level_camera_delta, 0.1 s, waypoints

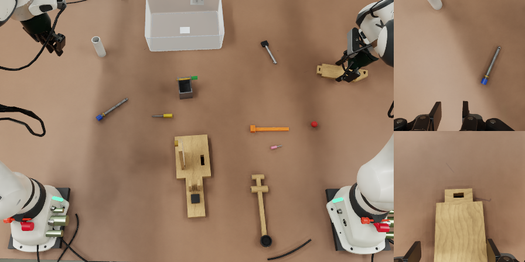R 575 1136 796, -43 90 7, 19 2 98, 82. L -458 823 667, 1 100 0, 91 0 -42, 30. Camera 1154, -1 91 42, 100 1 0

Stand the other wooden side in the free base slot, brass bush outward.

R507509507502500498501 L499500500501500499499
